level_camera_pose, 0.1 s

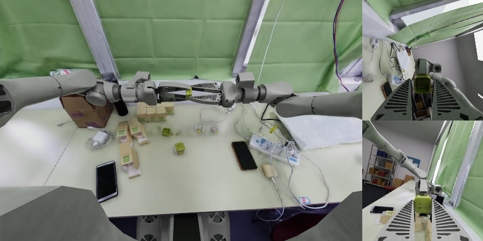R 48 345 457, -100 0 -1, -1 -26 96, 40. L 23 346 460, 100 0 0, 0 -97 -26, 53. Base. Head 0 48. Camera 619, 1 74 67, 100 -1 0
R512586364400500499499474596040 L506586365600500500500403474053 B500500500 E500500

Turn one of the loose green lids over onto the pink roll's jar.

R514587365400502499499474596036 L503586365600500500500404473054
